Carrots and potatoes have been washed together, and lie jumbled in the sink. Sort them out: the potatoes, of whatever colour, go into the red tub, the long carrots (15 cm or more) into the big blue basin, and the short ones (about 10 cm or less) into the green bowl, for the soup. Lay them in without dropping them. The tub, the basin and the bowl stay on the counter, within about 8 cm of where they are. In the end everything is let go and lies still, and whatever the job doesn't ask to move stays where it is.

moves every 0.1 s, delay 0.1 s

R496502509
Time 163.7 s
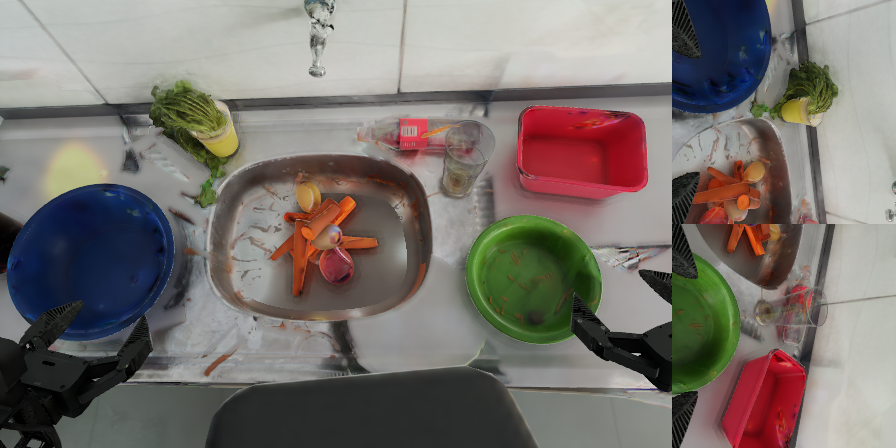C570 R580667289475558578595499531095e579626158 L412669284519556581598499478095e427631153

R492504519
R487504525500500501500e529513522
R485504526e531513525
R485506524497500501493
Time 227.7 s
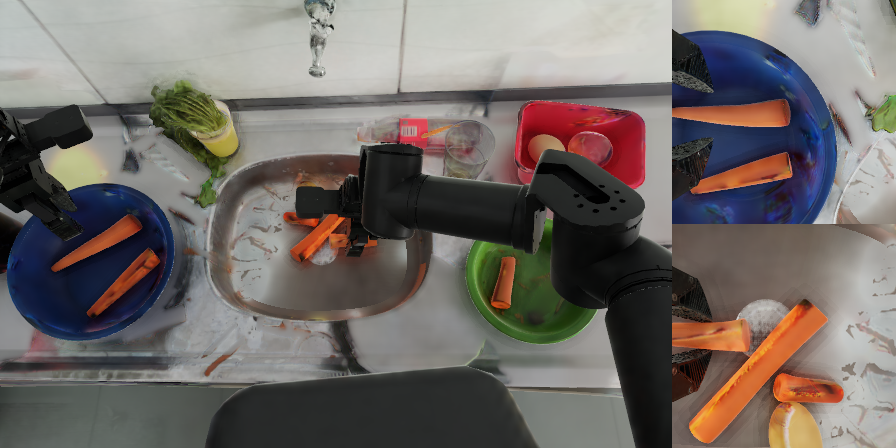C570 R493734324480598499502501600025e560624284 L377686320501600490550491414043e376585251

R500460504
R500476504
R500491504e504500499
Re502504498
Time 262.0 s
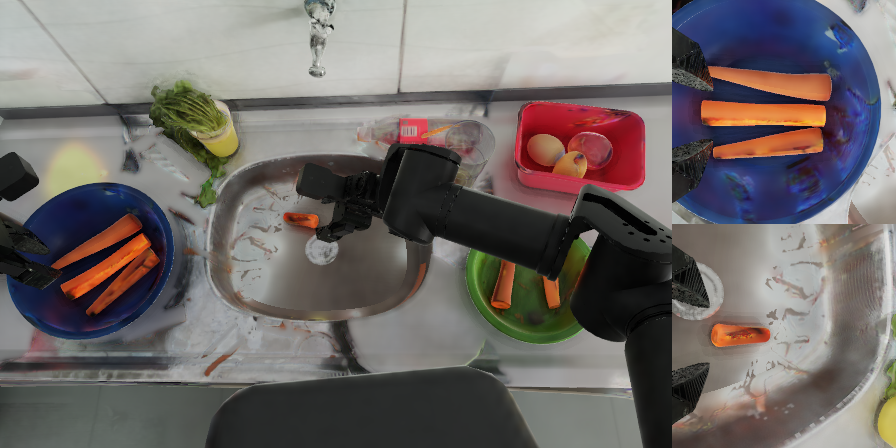C570 R479726335452586519522490597052e569633277 L371686301510599500562493421046e367592224

R498503502
R499501501
hold
hold
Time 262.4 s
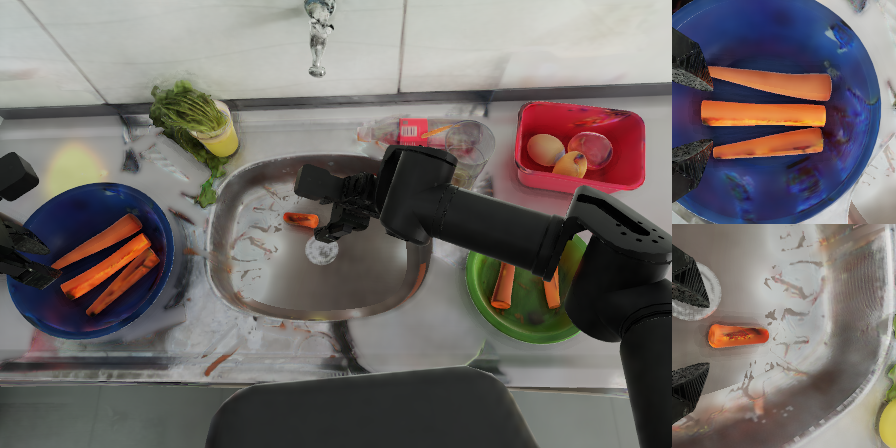C570 R478727335452586519522490597052e567633277 L371686301510599500562493421046e367592224

hold
R495507504
R490514506
R487519504
R487520504
R488520504
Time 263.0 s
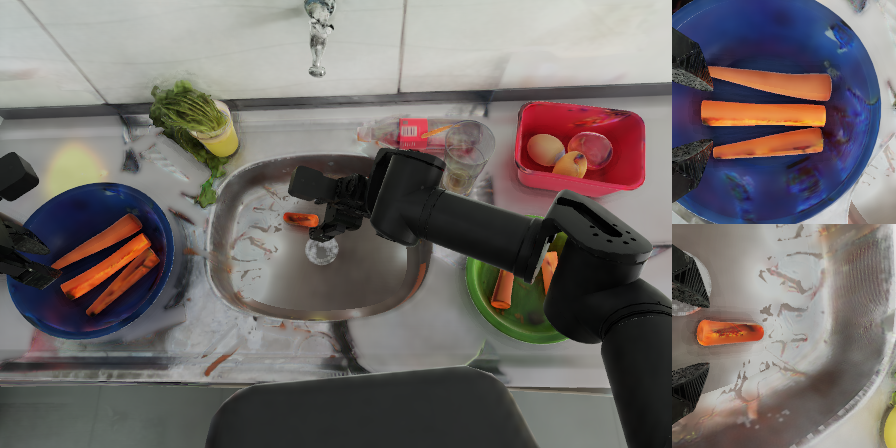C570 R474732338452585520522490597052e561635276 L371686301510599500562493421046e367592224

R489519504
R491515502
R493511501
R496505501500499500460
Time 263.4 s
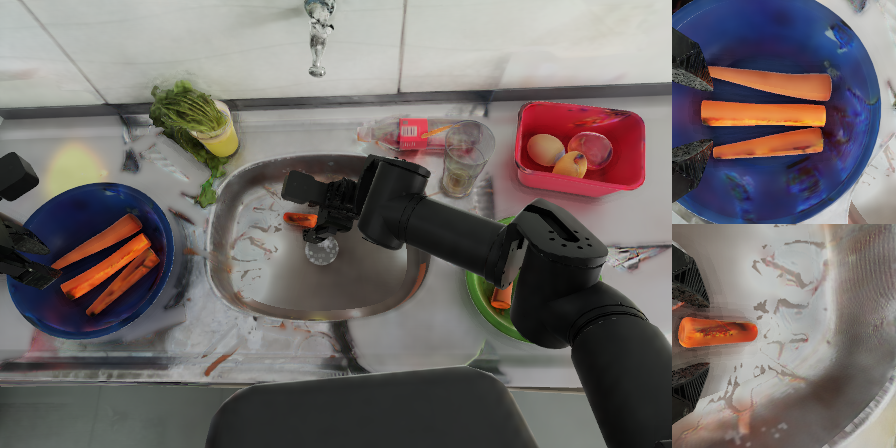C570 R470739339452585520522490597052e552637275 L371686301510599500562493421046e367592224

R499502500500499500460
R501500501500500500460
R501500501500501500473
R500499501500500500473
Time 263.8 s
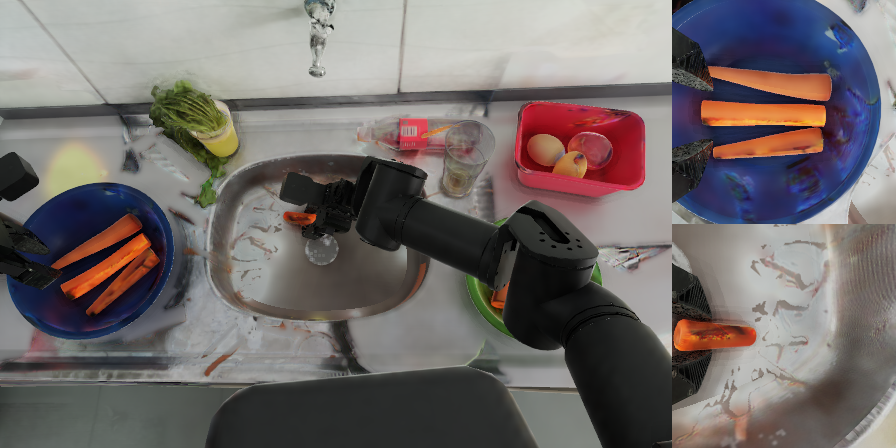C570 R470740339452586519521490597028e550637275 L371686301510599500562493421046e367592224

R500499501500500500473
R500492501
R500485501
R500472502
R501464503
